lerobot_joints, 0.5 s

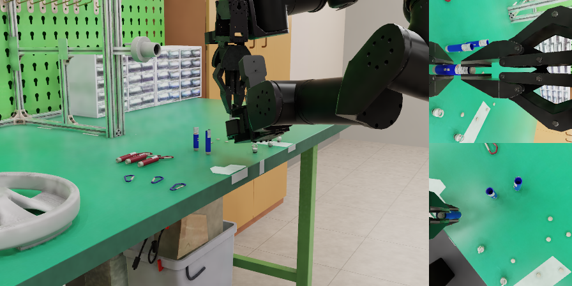R joints -68 -9 94 -88 -163 -30 -82, 410 68 119, 0 -1 -100, -63 -78 1, 7. L joints 17 28 -24 -109 15 12 -9, 406 72 62, 73 -59 -35, -63 -78 0, 13. Camera -173 1087 297, 51 -83 -22, -85 -53 0
{"right_j1.pos": -67.7, "right_j2.pos": -8.7, "right_j3.pos": 93.5, "right_j4.pos": -87.9, "right_j5.pos": -162.9, "right_j6.pos": -30.0, "right_j7.pos": -82.0, "right_grip.pos": 7, "left_j1.pos": 17.0, "left_j2.pos": 28.1, "left_j3.pos": -24.5, "left_j4.pos": -109.2, "left_j5.pos": 14.7, "left_j6.pos": 12.3, "left_j7.pos": -8.5, "left_grip.pos": 12}

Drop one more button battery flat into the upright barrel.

{"right_j1.pos": -67.7, "right_j2.pos": -8.7, "right_j3.pos": 93.5, "right_j4.pos": -87.9, "right_j5.pos": -162.9, "right_j6.pos": -30.0, "right_j7.pos": -82.0, "right_grip.pos": 21, "left_j1.pos": 17.0, "left_j2.pos": 28.1, "left_j3.pos": -24.5, "left_j4.pos": -109.2, "left_j5.pos": 14.7, "left_j6.pos": 12.3, "left_j7.pos": -8.5, "left_grip.pos": 0}
